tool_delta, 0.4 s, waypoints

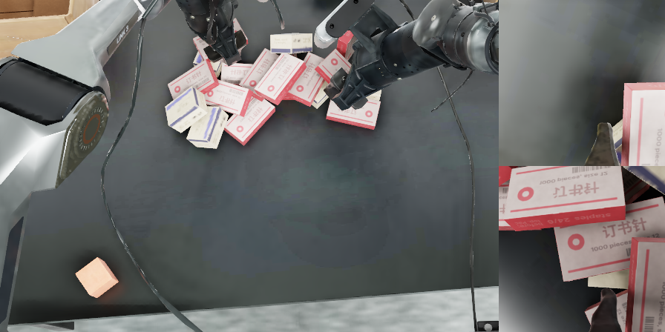R 102 803 383, -39 90 20, 65 12 75, 56. L -70 812 449, 13 99 6, 45 -1 -89, 57. Camera 853, -4 95 31, 100 4 0

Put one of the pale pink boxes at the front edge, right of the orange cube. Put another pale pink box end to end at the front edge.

R502500500498502502484 L504498498502501499493
